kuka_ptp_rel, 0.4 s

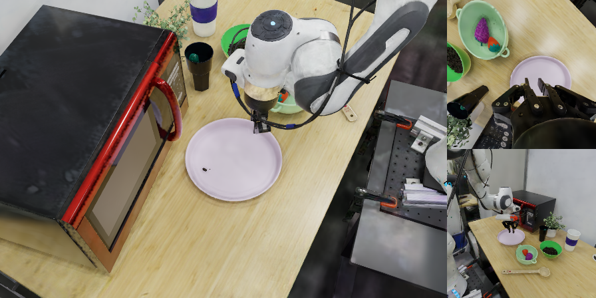R joints 13 7 2 -140 -13 149 -5, 481 108 114, 4 -11 -99, -48 87 -11, 30. Camera 339 714 972, 19 -50 -84, -94 -35 0

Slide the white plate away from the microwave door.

PTP_REL {A1 4.82, A2 3.49, A3 0.71, A4 5.59, A5 -2.36, A6 -4.15, A7 13.20}
